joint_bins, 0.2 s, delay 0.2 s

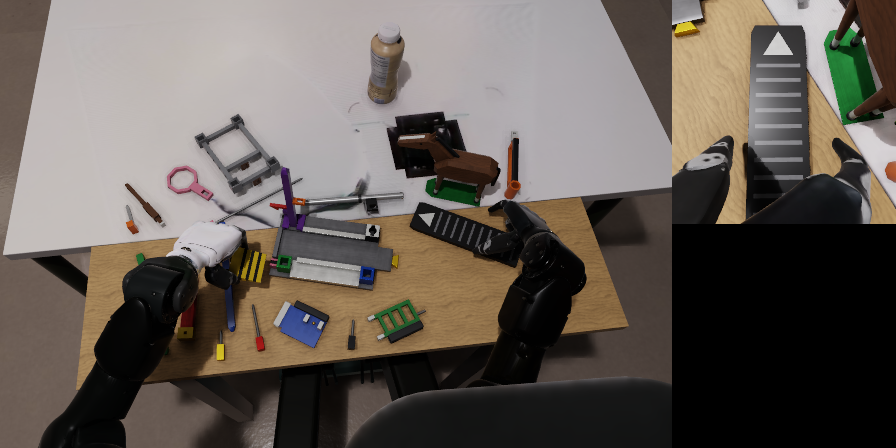R joints -34 5 -32 -5 -91 15 67, 501 -236 35, 24 44 -87, 88 -47 1, 78, tips 0 70 174, -2 160 178, -14 100 120, -32 100 119, -50 102 118. L joints -33 36 -21 -12 44 14 -60, 453 201 70, -6 -25 -97, 98 -22 0, 51, tips -2 90 167, -6 153 175, 7 102 116, 26 106 115, 44 111 111. Camera 117 64 872, 44 -3 -90, -8 -100 0

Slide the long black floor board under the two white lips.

128 128 127 128 128 128 128 198 128 128 128 128 128 128 128 128 128 128 128 128 128 128 128 128 128 128 128 128 128 128 9 128 128 128 128 128 128 128 128 128 128 128 128 128 128 128
